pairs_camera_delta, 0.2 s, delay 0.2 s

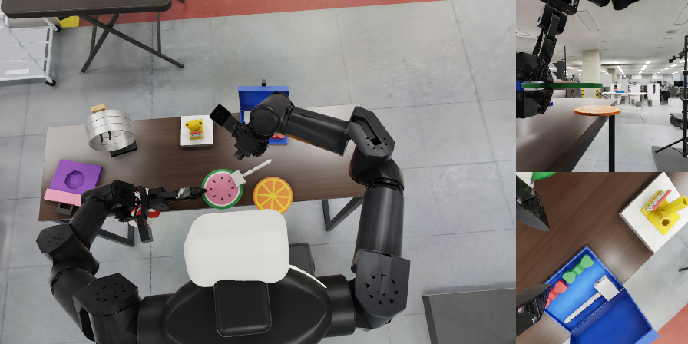R -23 -93 1229, -1 -3 100, 64 -77 -2, 72. L -175 62 1217, 98 -18 4, 1 30 95, 7. Camera 1269, -1 -30 -95

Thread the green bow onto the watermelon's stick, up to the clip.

R: position x=+0 y=-9 z=+21 rotation rx=+4.8 ry=-2.4 rz=+16.5 grip=+5 | L: grip=-7
